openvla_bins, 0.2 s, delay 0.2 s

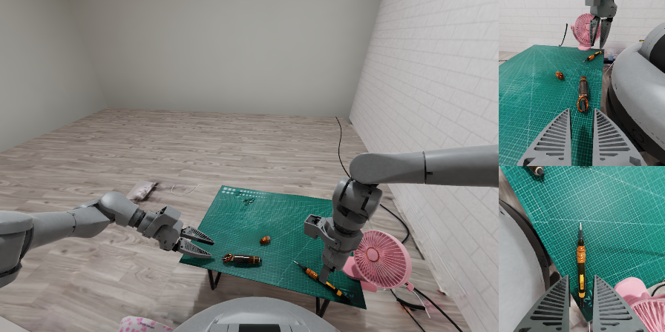R 243 339 632, 4 81 58, 66 -46 60, 41. L -143 289 704, 83 49 28, -4 54 -84, 40. Base. Camera 691, 1 -84 -54

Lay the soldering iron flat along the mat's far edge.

127 136 135 128 127 127 89 128 128 128 128 128 128 87 128 128 128
